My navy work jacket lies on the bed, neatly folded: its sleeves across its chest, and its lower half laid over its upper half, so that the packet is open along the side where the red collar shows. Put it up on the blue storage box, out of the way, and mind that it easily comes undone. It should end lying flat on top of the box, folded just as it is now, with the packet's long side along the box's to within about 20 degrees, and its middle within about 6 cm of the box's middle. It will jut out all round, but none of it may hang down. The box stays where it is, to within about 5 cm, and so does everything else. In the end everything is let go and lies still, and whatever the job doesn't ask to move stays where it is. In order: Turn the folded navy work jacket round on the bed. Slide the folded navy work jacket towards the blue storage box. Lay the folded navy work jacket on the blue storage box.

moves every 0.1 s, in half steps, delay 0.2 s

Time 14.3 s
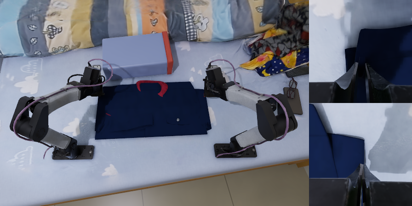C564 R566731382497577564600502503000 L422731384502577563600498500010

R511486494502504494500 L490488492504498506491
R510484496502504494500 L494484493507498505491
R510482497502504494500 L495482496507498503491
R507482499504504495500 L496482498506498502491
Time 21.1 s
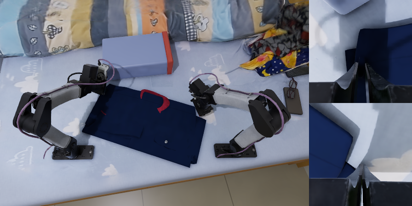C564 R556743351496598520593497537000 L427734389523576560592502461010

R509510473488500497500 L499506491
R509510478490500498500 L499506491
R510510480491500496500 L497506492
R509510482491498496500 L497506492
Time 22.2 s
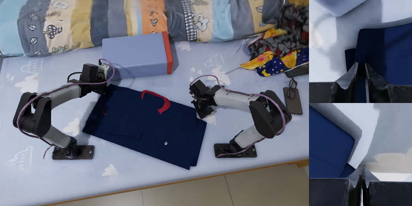C564 R556743348494598517593499537000 L428734389526576559591501459010

R509510484493500497500 L497502497
R509510484493500497500 L497504497
R509510484493500497500 L497504497
R509510484493500495500
R510510485493500495500
R510510485493500495500
R510510487493500495500
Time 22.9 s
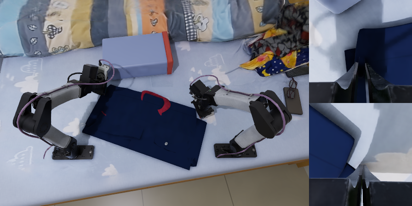C564 R556743348494598517593499537000 L428735388526577558591501459010

R510510487493498495500
R510510487493498495500 L499496502
R507512462491494494500 L506496502500504500492
R504512437491488494500 L511496500500508500492
R503512413490484494500 L518496499500514500492
R504514400490484494500 L523494503503516499492
R507514397490484494500 L530494506504518500492
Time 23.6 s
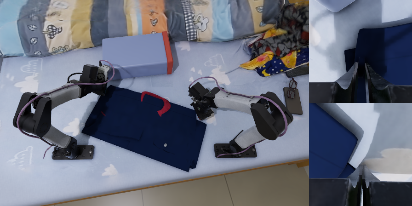C564 R555743344493598517591499541000 L428735387527578557590500457010

R511514394489486491500 L534492507504520500492
R514514417489492491500 L529492509504514500492
R518514419489494489500 L534492512503516497492
R518514412491492490500 L542492513503518497492
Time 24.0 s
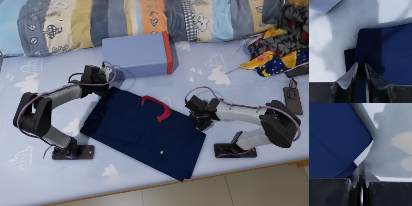C564 R553743330490598516585500553000 L431735385532578554586500449010

R519514421491492490500 L540490514503516497492
R519516404484492491500 L552488515505520498492
R500500500500500500500 L500500500500500500492
R500500500500500500500 L500500500500500500492
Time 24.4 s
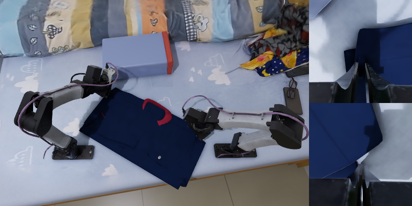C564 R551743321489598516580499560000 L434736384535579551582500443010

R501500529 L495500502
R501500529
R498500525
R497500524509498499500
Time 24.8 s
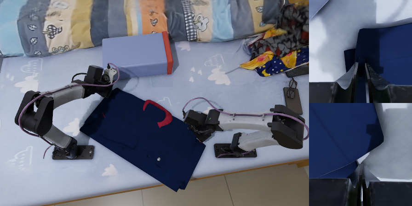C564 R552743318489599512580502559000 L435736384536579550581501441010

R497500524510498497500
R497500524510498497500
R497500524510498497500
R497500524509498499500
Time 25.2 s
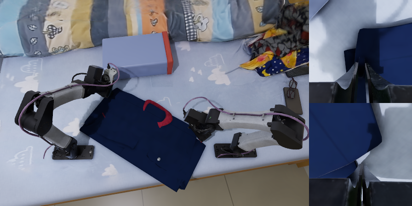C564 R552743318488599511581503559000 L435736384536579550581501441010

R497500524509498499500
R497500523510498497500
R497500523512498498500
R497500523512498498500
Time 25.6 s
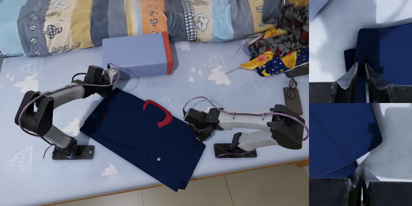C564 R552743318488599510580503559000 L435736384536579550581501441010

R497500523512498498500
R503498510510498496500 L509496504501502498492
R506498496509496493500 L518492509503504497492
R509496482508496490500 L527488513503508497492
R514496467506496490500 L539486516506512496492
R515496452501496492500 L550484520506516496492
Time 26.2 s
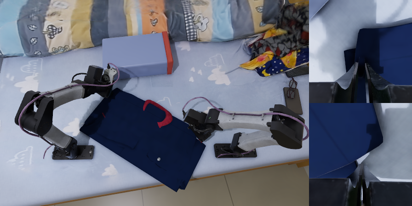C564 R552743318489599512579501561000 L435736384536579550581501441010

R514496443499496493500 L559484526506518496492
R510496437500494496500 L566486529506522496492
R505496435499494497500 L568486530508522497492
R499496433498492499500 L571486527508524497492
